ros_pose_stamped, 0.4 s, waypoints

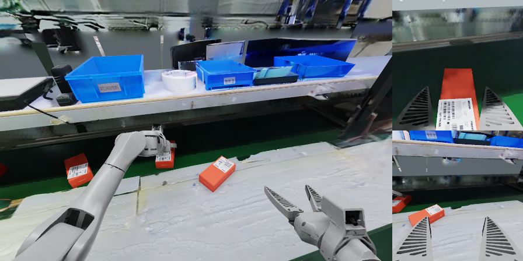R 348 -263 218, 93 0 -36, 1 -100 3, 119. L 715 197 75, 72 3 -69, 4 -100 0, 118. Base. Camera 53 27 657, 81 -1 -58, -1 -100 0
right_pose: {position: {x: 0.3479, y: -0.2634, z: 0.2175}, orientation: {x: 0.826, y: 0.013, z: 0.564, w: 0.008}}
right_gripper: {position: 0.1190}
left_pose: {position: {x: 0.7145, y: 0.1965, z: 0.0753}, orientation: {x: -0.919, y: -0.020, z: -0.395, w: 0.007}}
left_gripper: {position: 0.1180}
base: {forward: 0.0000, left: 0.0000, turn_left: 0.000}

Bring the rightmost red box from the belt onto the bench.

right_pose: {position: {x: 0.3480, y: -0.2634, z: 0.2177}, orientation: {x: 0.826, y: 0.013, z: 0.564, w: 0.008}}
left_pose: {position: {x: 0.7345, y: 0.1984, z: 0.0393}, orientation: {x: -0.933, y: -0.017, z: -0.359, w: 0.006}}
left_gripper: {position: 0.1200}
base: {forward: -0.0003, left: 0.0001, turn_left: 0.001}
